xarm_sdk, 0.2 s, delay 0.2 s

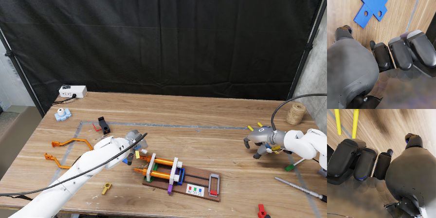R 558 -327 58, 13 -26 -96, -95 -30 -5, 41, tips -75 -138 231, -72 -188 232, -31 -138 134, -12 -143 127, 7 -146 125. L 507 195 54, 18 46 -87, 92 -39 -1, 49, tips -56 142 221, -56 202 222, -18 147 127, 0 152 117, 17 159 112. Camera -65 50 836, 75 2 -66, 4 -100 1
right.set_servo_cartesian([557.6, -327.3, 57.9, -176.9, -16.7, -73.5])
right.set_gripper_position(361)
right.move_thumb(-75.1, -137.9, 230.7)
right.move_index(-71.9, -188.1, 231.6)
right.move_middle(-30.7, -137.7, 134.5)
right.move_ring(-12.2, -142.5, 127.0)
right.move_little(6.9, -145.6, 124.9)
left.set_servo_cartesian([507.3, 195.5, 54.1, -179.2, -29.5, 66.5])
left.set_gripper_position(434)
left.move_thumb(-56.3, 142.4, 221.3)
left.move_index(-56.3, 201.7, 221.6)
left.move_middle(-17.9, 146.8, 126.6)
left.move_ring(-0.2, 152.4, 117.1)
left.move_little(17.2, 159.0, 111.9)

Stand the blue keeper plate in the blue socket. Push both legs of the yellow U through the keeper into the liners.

right.set_servo_cartesian([610.9, -428.1, 53.0, -179.0, -27.7, -66.2])
right.set_gripper_position(341)
right.move_thumb(-74.8, -138.6, 230.6)
right.move_index(-71.7, -187.6, 231.5)
left.set_servo_cartesian([511.2, 197.4, 57.3, -179.7, -29.7, 67.1])
left.set_gripper_position(467)
left.move_thumb(-56.3, 142.5, 221.3)
left.move_index(-56.3, 201.5, 221.6)
left.move_ring(-0.3, 152.5, 117.0)
